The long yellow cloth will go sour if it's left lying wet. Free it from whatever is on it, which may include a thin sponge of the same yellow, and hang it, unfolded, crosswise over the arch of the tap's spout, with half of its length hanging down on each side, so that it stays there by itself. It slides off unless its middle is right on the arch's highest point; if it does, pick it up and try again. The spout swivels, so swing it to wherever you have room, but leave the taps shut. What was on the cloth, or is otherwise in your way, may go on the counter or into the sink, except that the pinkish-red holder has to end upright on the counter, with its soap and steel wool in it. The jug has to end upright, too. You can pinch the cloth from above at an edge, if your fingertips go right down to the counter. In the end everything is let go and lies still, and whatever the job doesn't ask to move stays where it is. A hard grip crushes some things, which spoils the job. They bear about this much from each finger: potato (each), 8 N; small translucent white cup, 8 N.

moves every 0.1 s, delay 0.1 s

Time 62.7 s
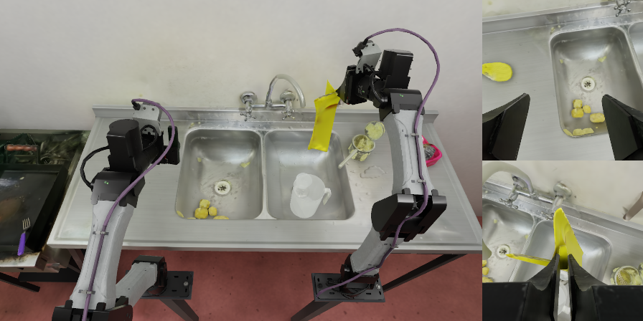C556 R575653414467544583594507534009 L449662373516539591598500482082

R498446512521499501492
R499445511521499501492
R499446509521499501492
R499446509521499500492
R499446509521499500492
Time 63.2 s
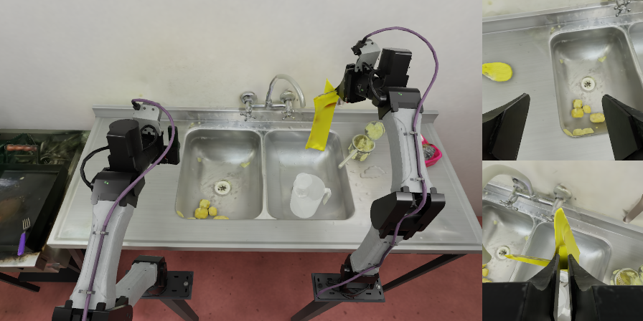C556 R575652415467544583594506534009 L449662373516539591598500482082

R499449509520499500492
R499457509518499500492
R500467507514500500492
R500474505511500500492
R500479502509500500492
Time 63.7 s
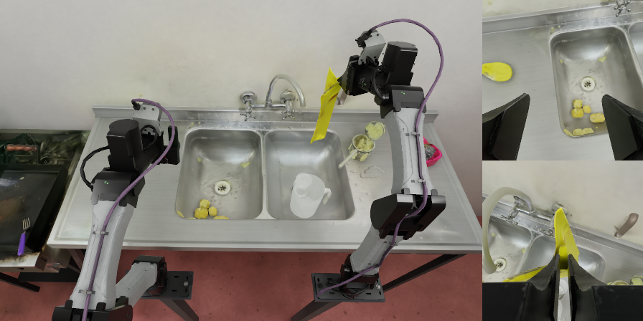C556 R575644417467535588594502535009 L449662373516539591598500482082

R500483500507500500492
R500488499504500500492
R500494498
hold
R500503500
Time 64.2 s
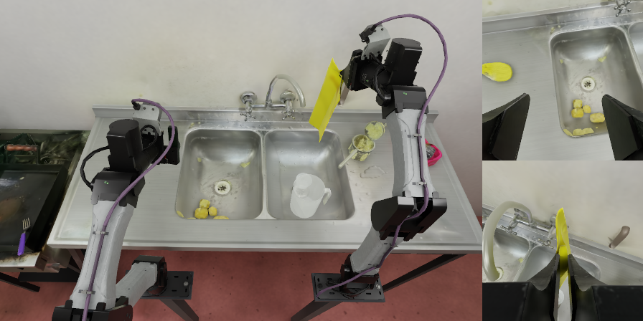C556 R575639418467528590594500535009 L449662373516539591598500482082

R500503500
R500502500
R500502500
R500502500
R500503499
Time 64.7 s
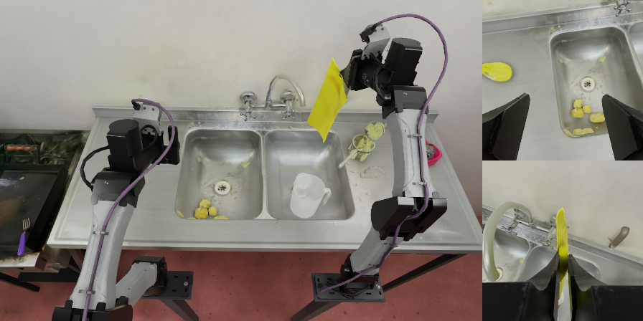C556 R575638418467528590594499535009 L449662373516539591598500482082

R500504500
R500505500
R500504500
R500504500
R500504500
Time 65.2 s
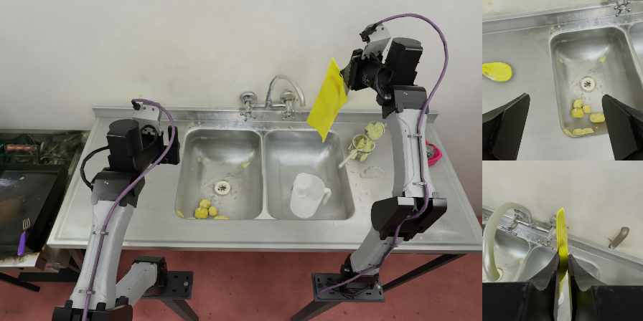C556 R575638418467528590594499535009 L449662373516539591598500482082

R500504500
R500503500
R500503500
R500502501
R500502501
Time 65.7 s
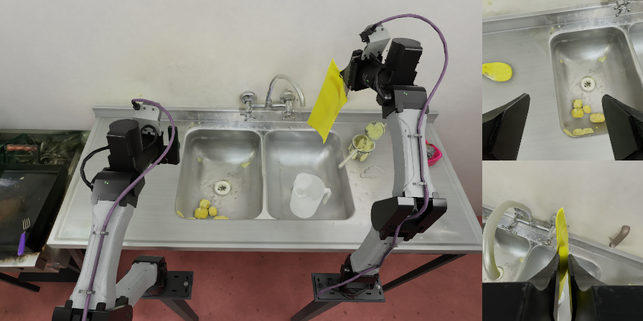C556 R575639418467528590594500535009 L449662373516539591598500482082

hold
hold
hold
hold
hold
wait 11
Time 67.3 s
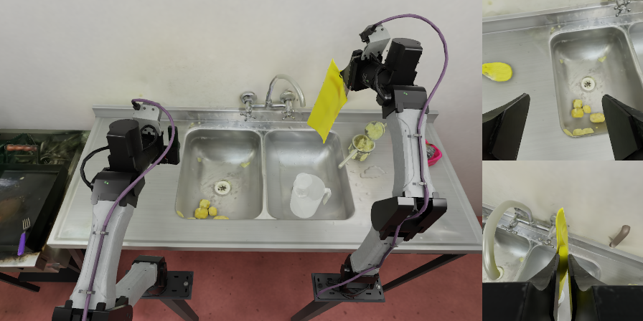C556 R575639418467528590594500535009 L449662373516539591598500482082

hold
hold
hold
hold
hold
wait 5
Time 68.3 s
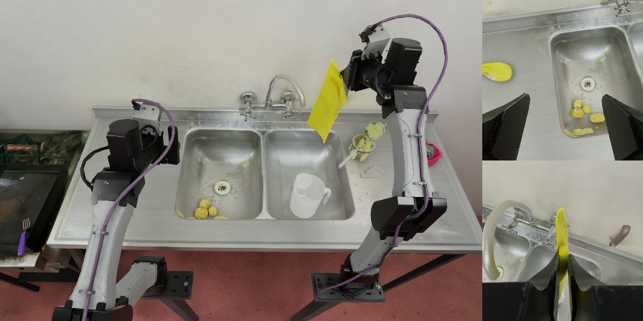C556 R575639418467529590594500535009 L449662373516539591598500482082

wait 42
R496499501502500497492
R492498503503499493492
R485497506506499486492
R481494508508500479492
R482491511511501475492
R485486511512503473492
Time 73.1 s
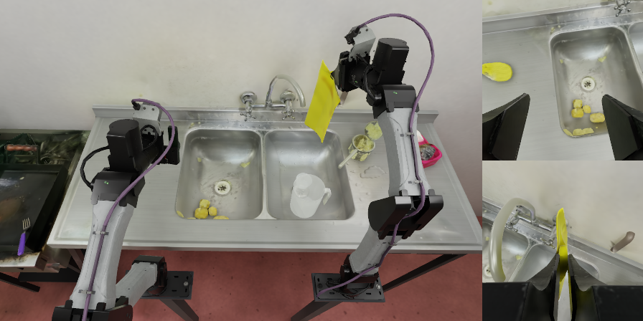C556 R567640419465530589591490539009 L449662373516539591598500482082

R489484511513504472492
R490483511514505471492
R490484511513505471492
R491484512514505471492
R490482511514505471492
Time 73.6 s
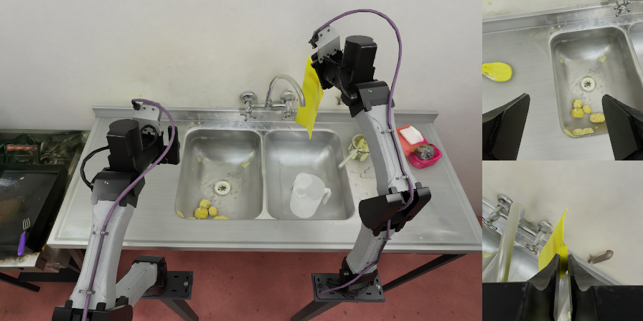C556 R557639423472530591582458539009 L449662373516539591598500482082

R489481508514505472492
R485479504513506474492
R482479500513506476492
R478479494511507479492
R476481490510508481492
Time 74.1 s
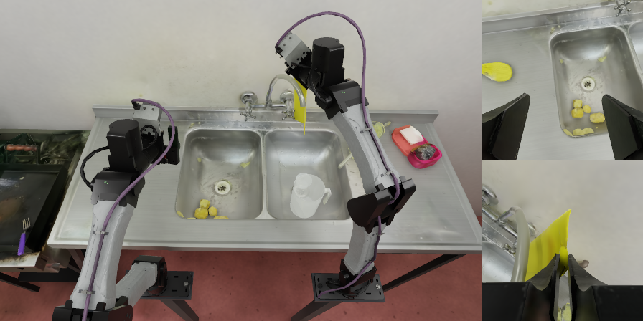C556 R545639424480528594565432535009 L449662373516539591598500482082

R474482487509510483492
R475485484508511484492
R489487489506510488492
R491491489505510489492
R489494488504510489492
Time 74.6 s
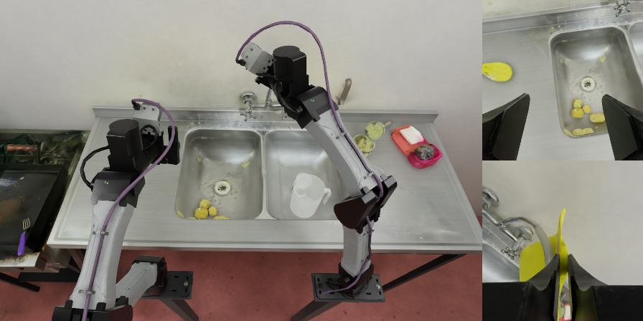C556 R529637419487525596553420528009 L449662373516539591598500482082

R483494485505510492492
R477494481505508495492
R482496483505508499492
R487496486506508503492
R489507490503507507492
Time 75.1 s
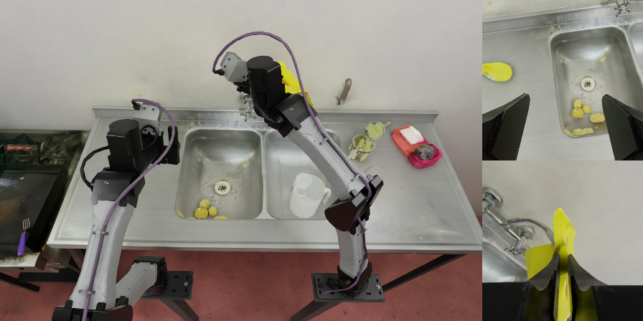C556 R519637414492522597549416523009 L449662373516539591598500482082

R489522492500506509492
R495525494497505515492
R500521495497504520492
R506513496498503524492
R510510497498502526492
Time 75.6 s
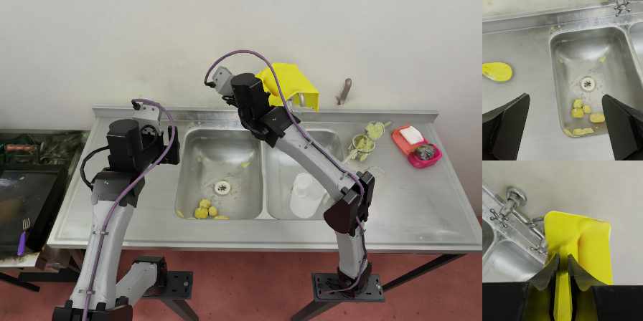C556 R513654413494528596557422527009 L449662373516539591598500482082

R514507500498501525492
R519507504498501524492
R522510505498501520492
R522514505497500517492
R520512504498500515492
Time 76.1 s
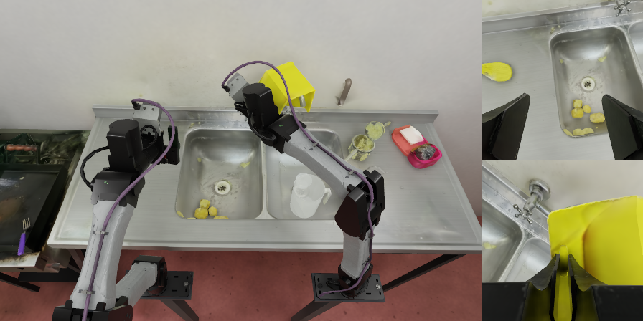C556 R518668414489535593572439532009 L449662373516539591598500482082

R518507503499500513492
R516501501500500512492
R511490500502500510492
R510487499503500509492
R510485499503500509492
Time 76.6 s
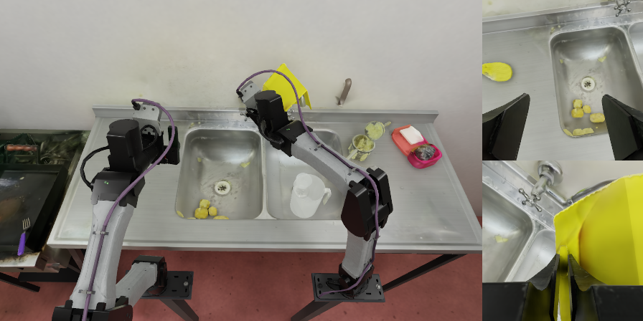C556 R523680416486541590578448536009 L449662373516539591598500482082

R512488499502501508492
R513488500502501507492
R512487499502501506492
R511487498503501505492
R511487498503501505492
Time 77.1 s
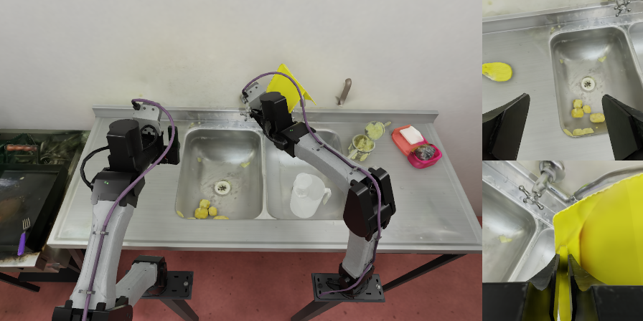C556 R525683417484542589580453537009 L449662373516539591598500482082

R511487498503501505492
R510485499503501505492
R509483498503501504492
R507482497503501504492
R507482497503501503492
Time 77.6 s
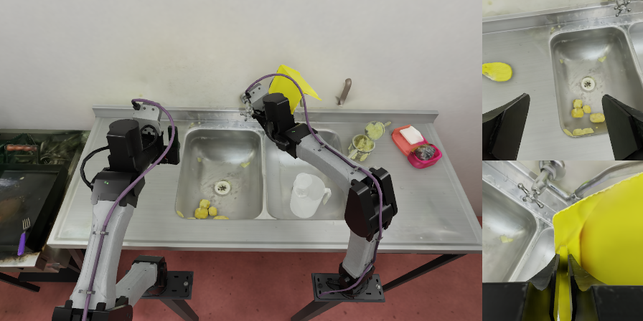C556 R526684417483543589581454537009 L449662373516539591598500482082

R507482497503501503492
R508482497503501503492
R507484498503501503492
R505489499
R502496500
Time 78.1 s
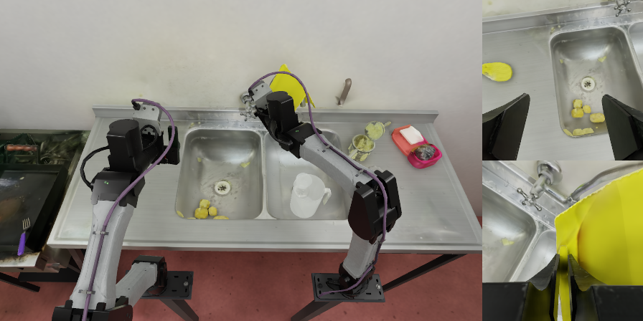C556 R527680416482540590582456536009 L449662373516539591598500482082

hold
R500502501
hold
hold
hold
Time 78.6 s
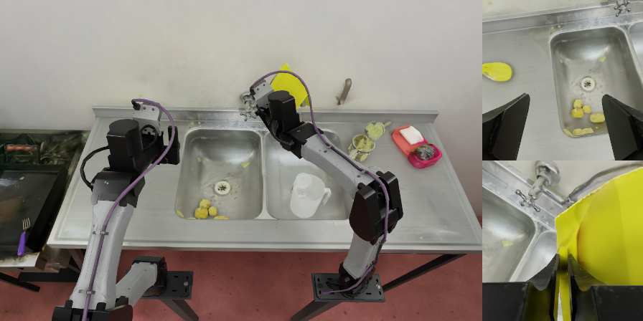C556 R527679416482540590583456536009 L449662373516539591598500482082

hold
hold
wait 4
R500502500500500499528
R500502500500500499528
R500502500499500499521
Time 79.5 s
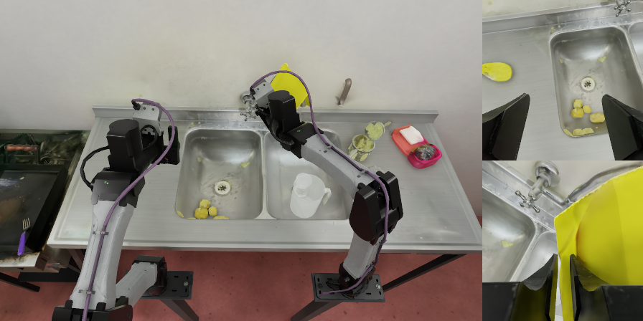C556 R527679416482539590583456535024 L449662373516539591598500482082

R500502500
R501502500
R500502500
R500502500
R496501496
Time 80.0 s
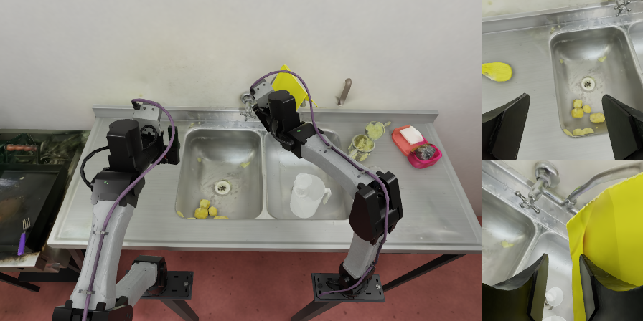C556 R527679416482539590583456535035 L449662373516539591598500482082

R492500492500500500500
R484499485
R479498479
R474499472
R475500470499502499500
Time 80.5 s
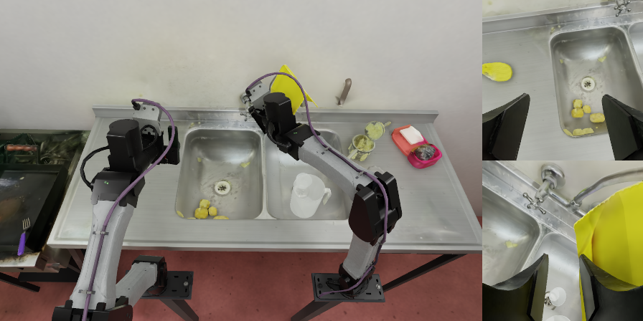C556 R523679414480538590582456537035 L449662373516539591598500482082

R483495468499503500500
R488489466499504502500
R498480461500504504519
R506472456500504506519
R510475462500504506511
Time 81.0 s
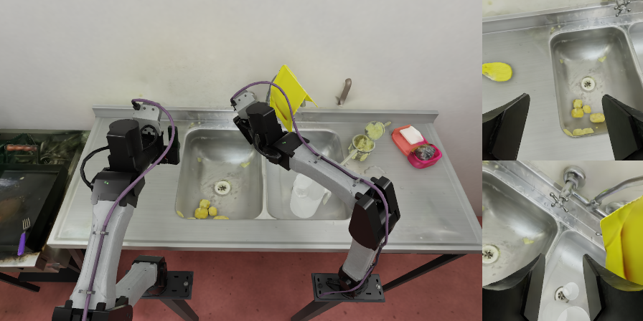C556 R513677403478539589582458538048 L449662373516539591598500482082

R514482461498504505516
R515494461496504503516
R515502461494503501510
R514500465495503501518
R513497470496503501517
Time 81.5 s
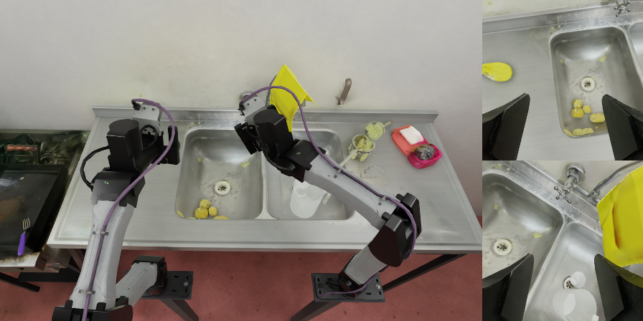C556 R516670390476538589586465538073 L449662373516539591598500482082

R512498474497503501510
R511499477497503501500
R510501480497502500500
R509500482498502500500
R509500482
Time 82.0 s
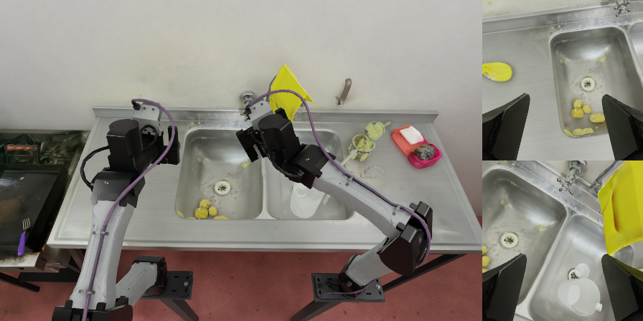C556 R518668383476540588587469538086 L449662373516539591598500482082

R508500482498502500500
R508499483
R508499486
R507500489
R507500491
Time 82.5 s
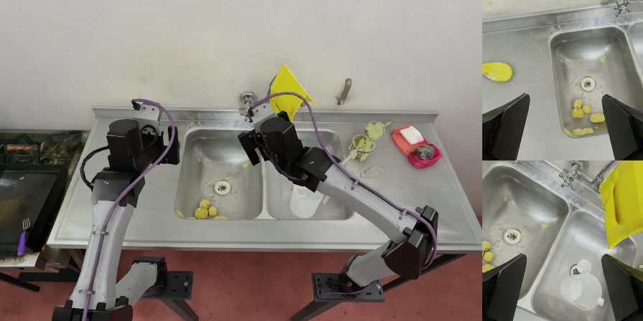C556 R519667380475541588587470538086 L449662373516539591598500482082

R506500491
R506500491
R506500492
R505500493
R504500497
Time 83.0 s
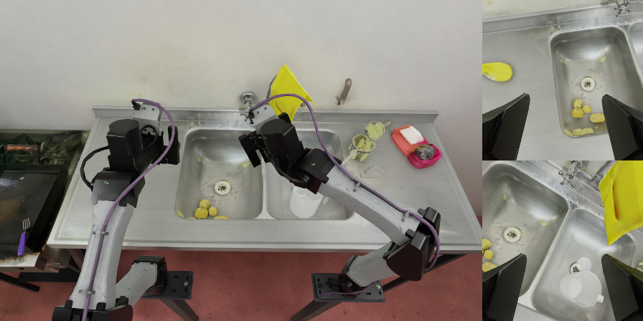C556 R520667378476541588588470538086 L449662373516539591598500482082

R502502498
R501502499
hold
hold
hold
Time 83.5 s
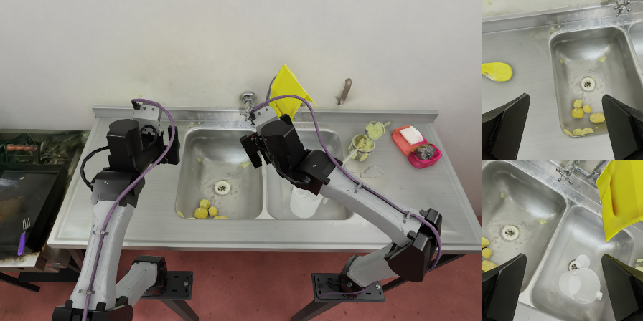C556 R521668378478542588588469537086 L449662373516539591598500482082

hold
hold
hold
hold
hold
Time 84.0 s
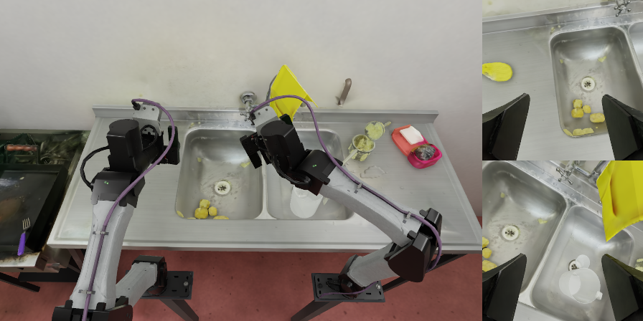C556 R521668378478542588588469537086 L449662373516539591598500482082

hold
hold
hold
hold
hold
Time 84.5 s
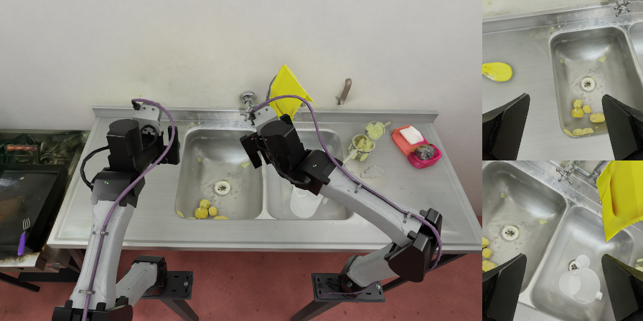C556 R521668378478542588588469537086 L449662373516539591598500482082

done
